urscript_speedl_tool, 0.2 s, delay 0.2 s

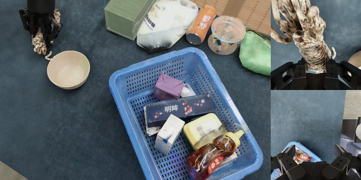R 273 468 25, 1 100 0, -48 0 -88, 85. L -279 740 529, -20 89 -42, 88 -2 -47, 31. Camera 782, 0 89 45, 100 0 0

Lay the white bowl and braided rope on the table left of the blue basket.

speedl(in_tool([0.000, 0.000, 0.000, 0.00, 0.00, 0.00]), a=5) # right
rq_move(0) # right
speedl(in_tool([0.001, 0.003, 0.005, 0.00, 0.00, 0.00]), a=5) # left
rq_move(254) # left
